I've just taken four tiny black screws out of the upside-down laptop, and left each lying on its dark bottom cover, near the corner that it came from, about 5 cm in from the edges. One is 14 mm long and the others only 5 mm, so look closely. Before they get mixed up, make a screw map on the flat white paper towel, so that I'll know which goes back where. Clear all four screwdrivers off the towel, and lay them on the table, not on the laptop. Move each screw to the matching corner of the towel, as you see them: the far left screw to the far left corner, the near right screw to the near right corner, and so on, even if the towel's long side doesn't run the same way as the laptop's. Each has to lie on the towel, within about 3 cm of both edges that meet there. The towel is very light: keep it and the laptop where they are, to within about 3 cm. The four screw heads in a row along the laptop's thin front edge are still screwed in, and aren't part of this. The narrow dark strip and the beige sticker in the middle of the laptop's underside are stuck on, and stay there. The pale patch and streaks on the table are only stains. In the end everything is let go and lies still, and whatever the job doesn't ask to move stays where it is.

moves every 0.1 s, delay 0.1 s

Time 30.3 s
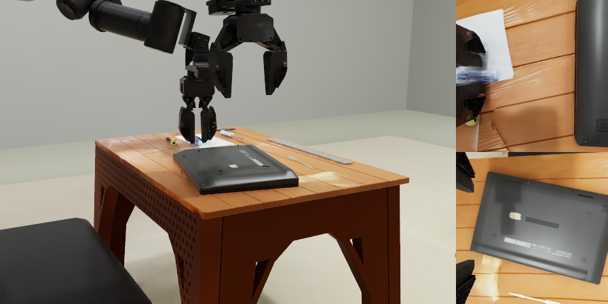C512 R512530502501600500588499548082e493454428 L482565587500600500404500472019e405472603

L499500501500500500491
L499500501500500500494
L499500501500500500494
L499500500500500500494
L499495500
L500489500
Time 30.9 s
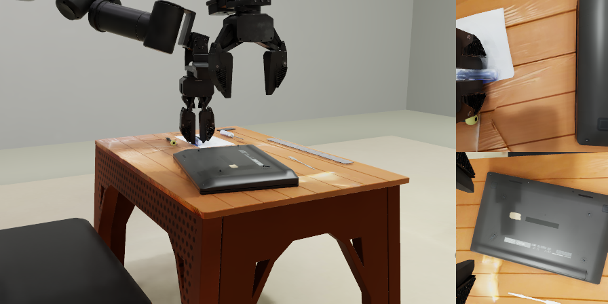C512 R512530502501600500588499548082e493454428 L481564587500600500404500472014e405472603

L501481501
L502475502
L503484502
L502494502
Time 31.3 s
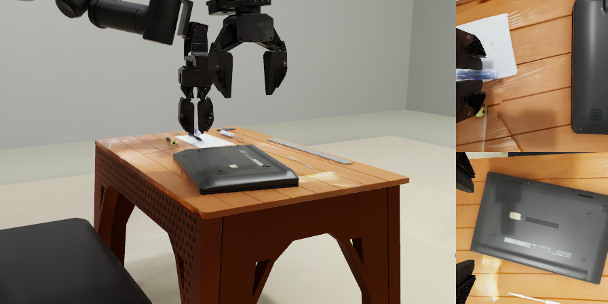C512 R512530502501600500588499548082e493454428 L481558587500600500404500472014e404471605

L500499501
hold
hold
L492500497
L484500493
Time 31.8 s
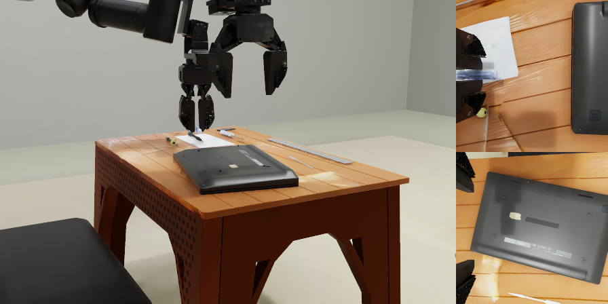C512 R512530502501600500588499548082e493454428 L481557587501600500404501472014e403471606

L476502489
L473502487
L471503487
L471503486
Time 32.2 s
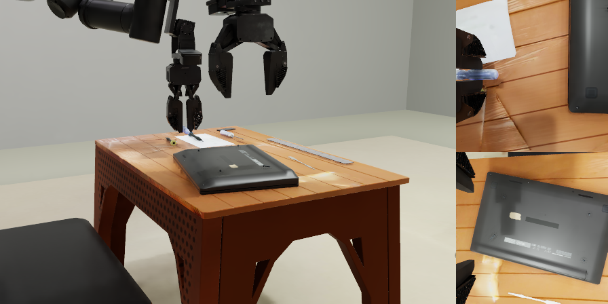C512 R512530502501600500588499548082e493454428 L472557583501600500404501472014e397471607

L482502492
L486505493
L486506494
L483508492
